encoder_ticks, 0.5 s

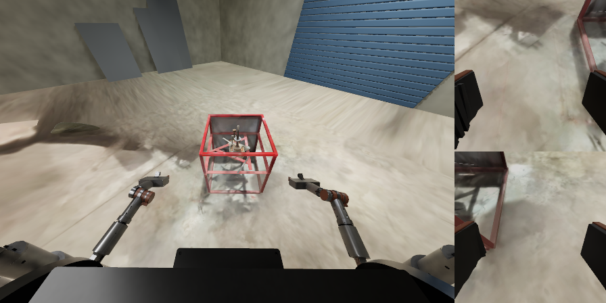R joints -102 78 113 -100 26 45 -11, 661 -472 347, 75 -1 -66, -1 -100 1, 72. L joints -82 -90 91 -101 15 46 -20, 668 468 353, 75 3 -66, 2 -100 -2, 72. Torso joints 155. Base. Camera 154 0 1115, 71 1 -70, 1 -100 0
885,2930,3339,911,2339,2562,1925,72,1119,1019,3080,899,2218,2569,1822,72,155,0,0,2048

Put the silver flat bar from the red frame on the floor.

885,2930,3339,911,2339,2563,1925,72,1119,1019,3080,898,2218,2569,1822,72,155,23,-8,2055
